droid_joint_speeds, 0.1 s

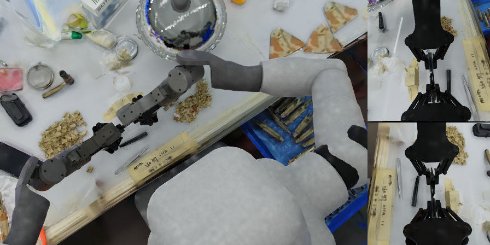R joints 33 33 -61 -102 1 35 46, 353 34 75, 11 62 -78, 99 4 17, 9. L joints -44 63 79 -105 -29 6 -32, 350 86 76, 15 -74 -66, -98 -4 -18, 9. Camera 107 29 1121, 15 -10 -98, -55 -83 0

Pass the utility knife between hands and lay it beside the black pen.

[0.01, 0.01, 0.00, -0.02, 0.00, 0.01, 0.01, 0.59, 0.00, 0.00, 0.00, 0.00, 0.00, 0.00, 0.00, 1.00]
